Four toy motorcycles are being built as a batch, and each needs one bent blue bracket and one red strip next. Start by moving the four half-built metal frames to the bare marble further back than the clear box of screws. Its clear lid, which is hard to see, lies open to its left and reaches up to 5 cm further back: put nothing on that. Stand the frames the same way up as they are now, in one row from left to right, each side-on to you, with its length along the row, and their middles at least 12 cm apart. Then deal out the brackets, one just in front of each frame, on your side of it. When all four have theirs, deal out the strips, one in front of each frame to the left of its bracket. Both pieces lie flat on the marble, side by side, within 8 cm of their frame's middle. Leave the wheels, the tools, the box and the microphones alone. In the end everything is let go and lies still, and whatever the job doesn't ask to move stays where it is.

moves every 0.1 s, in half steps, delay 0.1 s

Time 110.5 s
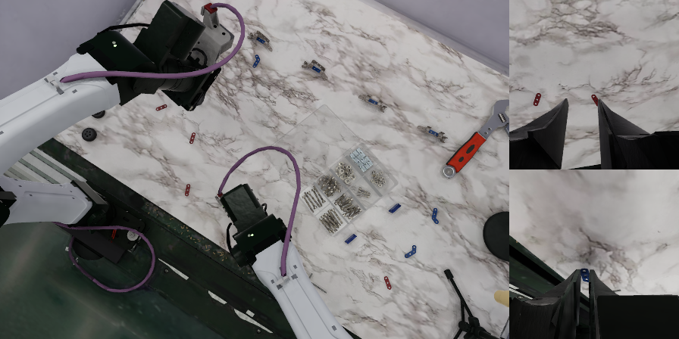C578 R506687240500600498582501557008 L468663323531589534573501431029

R501492502
hold
R503504498
R502504499
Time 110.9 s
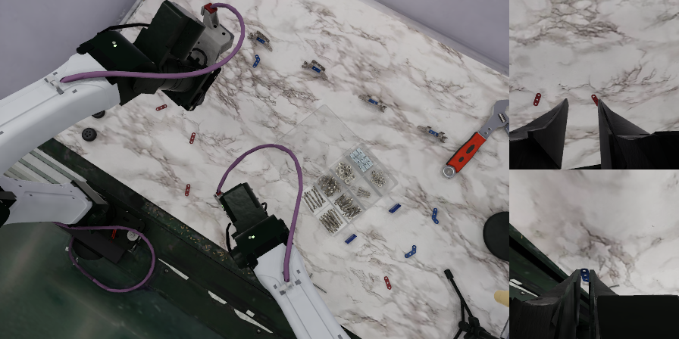C578 R505684240500600499582501557008 L468663323531589534573501431029

R500504500
R500504500
hold
R500504500
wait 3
R500486504504504500492
R503470508508508502492
R508452531517512504492
R513436554523516507492
R520440580526520507492
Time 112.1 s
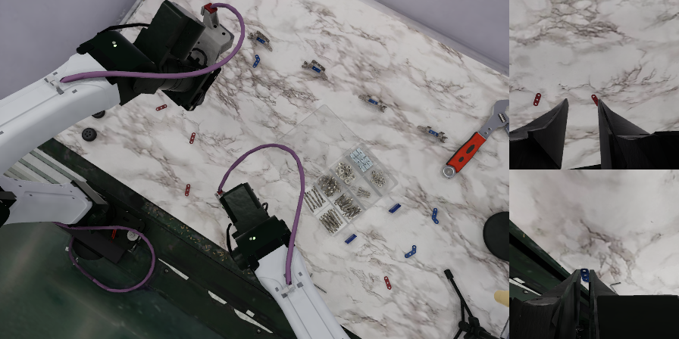C578 R505682241499600501584501555008 L468663323531589534573501431029

R526454593527520504492
R531474594523518502492
R530488595520514501492
R530498602521514503492
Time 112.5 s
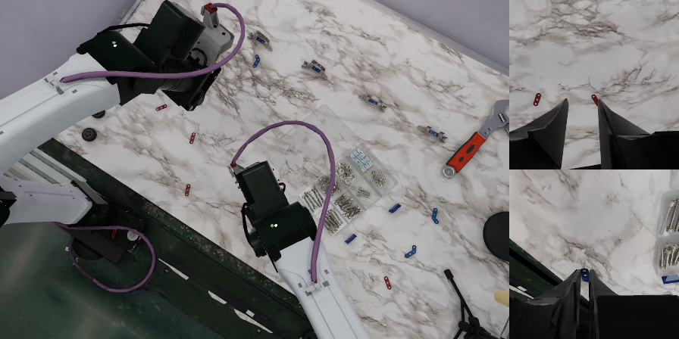C578 R508675253495599513589499545008 L468663323531589534573501431029

R528502608523512502492
R527500609524512501493
R526498614525510503492
R524498615527510502493
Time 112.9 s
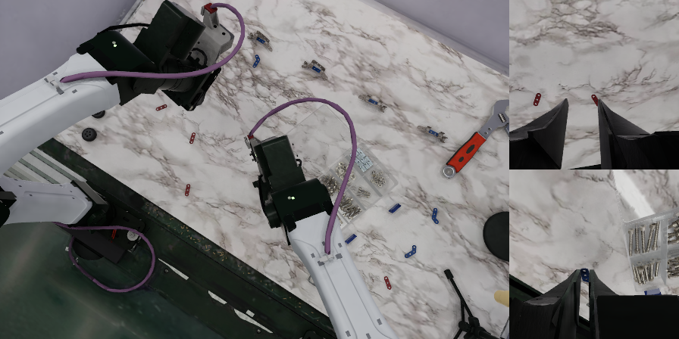C578 R512675266494598520593498536008 L468663323531589534573501431029

R528498615527510502493
R528496615527510502492
R529494617527510502493
R530494618527512502493
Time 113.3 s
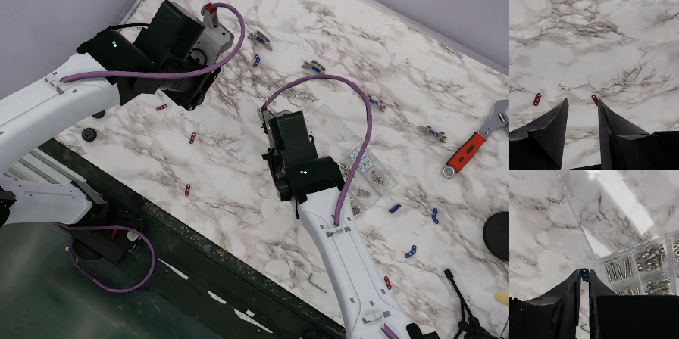C578 R515675280493595529596498529008 L468663323531589534573501431029

R529496617527512502493
R529496617527514502493
R529494617527514502493
R531494615528516503493
